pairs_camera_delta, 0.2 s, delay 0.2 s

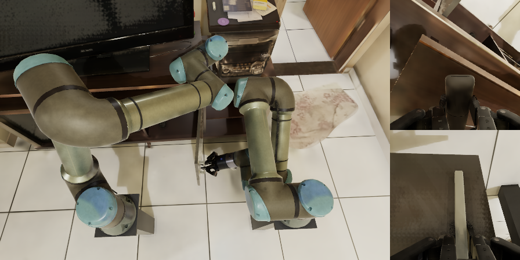R 46 197 1229, -74 27 62, -7 88 -47, 17. L -34 -269 1010, -34 -2 94, -79 55 -27, 35. Camera 1408, -2 -46 -89

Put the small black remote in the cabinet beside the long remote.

R: grip=-17 | L: position x=-53 y=+117 z=-52 rotation rx=+0.2 ry=+5.4 rz=+10.3 grip=-35
